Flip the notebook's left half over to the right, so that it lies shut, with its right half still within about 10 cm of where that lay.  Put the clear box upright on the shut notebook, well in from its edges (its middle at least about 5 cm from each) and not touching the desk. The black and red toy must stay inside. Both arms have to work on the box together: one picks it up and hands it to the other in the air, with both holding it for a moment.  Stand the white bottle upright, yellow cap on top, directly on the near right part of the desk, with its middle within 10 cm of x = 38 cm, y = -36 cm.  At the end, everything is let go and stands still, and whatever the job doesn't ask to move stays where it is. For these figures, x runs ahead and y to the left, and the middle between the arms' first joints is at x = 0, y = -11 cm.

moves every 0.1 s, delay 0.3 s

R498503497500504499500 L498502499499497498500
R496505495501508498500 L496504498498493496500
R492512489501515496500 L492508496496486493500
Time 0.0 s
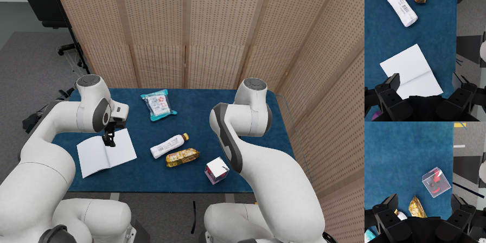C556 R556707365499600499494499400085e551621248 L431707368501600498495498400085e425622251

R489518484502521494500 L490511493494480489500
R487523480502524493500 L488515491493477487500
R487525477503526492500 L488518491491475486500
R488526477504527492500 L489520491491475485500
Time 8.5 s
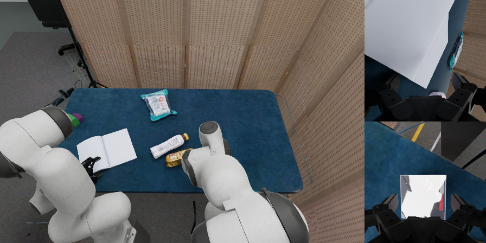C556 R546752353523597495414518452085e532619262 L399768364549545574503414550085e403625320

R503505501 L506488502508508512500
R504505501499499497500 L510483501511510516500
R505504501499499497500 L514479500512511518500
R507503502500499497500 L518476498513512519500
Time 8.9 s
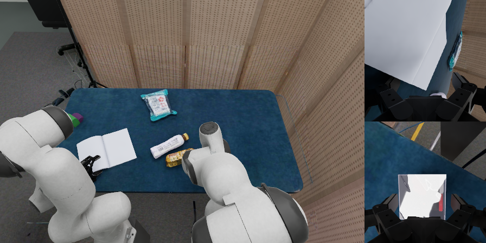C556 R546754353523597495414517452085e532618265 L398768365550545574508413548085e403625320

R508502503500499497500 L521475497514513520500
R509501504500499497500 L523475495514514519500
R509501504500499496500 L524477494514515519500
R509501504500499496500 L524480493513516519500
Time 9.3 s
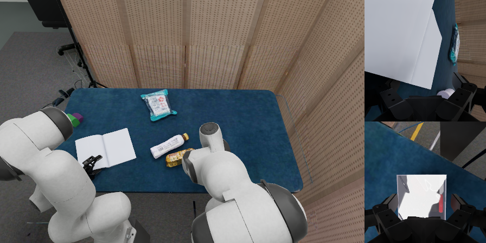C556 R546755353522597494414517452085e532618266 L400765366549544575528410535085e404623317

R508502504500498497500 L524483492513517519500
R508503503499498497500 L524486492513517518500
R507503503499498497500 L524488492514517518500
R507504503499498497500 L523491492514518518500
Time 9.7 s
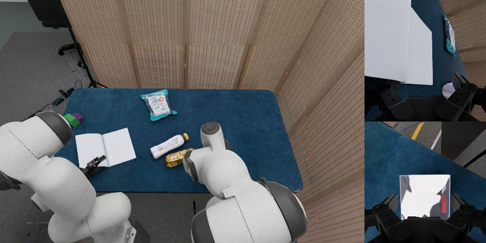C556 R547755354523597495414517452085e532618268 L404762365550543575548414517085e407620311

R507503504500498497500 L523492492514518518500
R507503504500498497500 L523493492513519517500
R507503504500499497500 L523494492513520516500
R506504503499499498500 L522495492514521515500
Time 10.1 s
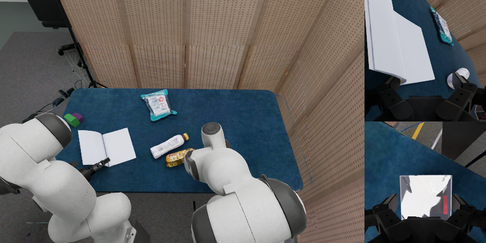C556 R548756354523597494414517452085e533617269 L407760364553543574565424497085e408619308

R505505502499498499500 L521496492514521514500
R504505502498498501500 L519498492514522514500
R503506502498498503500 L517501492514522514500
R503506502498498505500 L517504494513521513500
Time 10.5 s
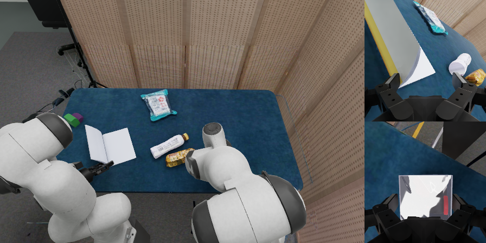C556 R549757354522597495414517452085e533617271 L411760363557542570575438476085e408619309

R503506502498498506500 L517507496512520512500
R501506501498498508500 L517506496508517509500
R499506500498499508500 L518503496504513506500
R497506500498499508500 L509496492501509503500
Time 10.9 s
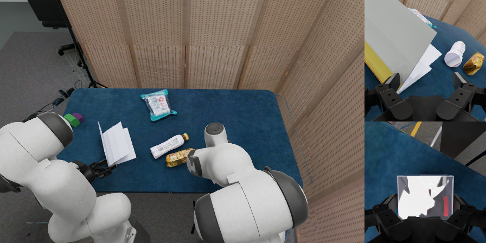C556 R549759354519598494414514452085e535616274 L415760362563540567577455454085e408620310

R495505500499499506500 L501490488500507501500
R494503501499499505500 L495487486499505501500
R494502501499499504500 L491484487500503501500
R495501501499498504500 L491483489
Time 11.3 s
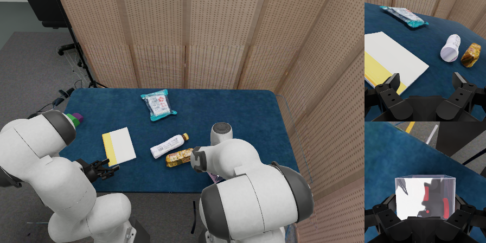C556 R551761354512599492413507451085e537615277 L418761362567540563574462445085e408621312

R495501502500498503500 L492482491
R495501502500499503500 L494483491
R495501502500499503500 L495484490
R495501502499499503500 L496485490
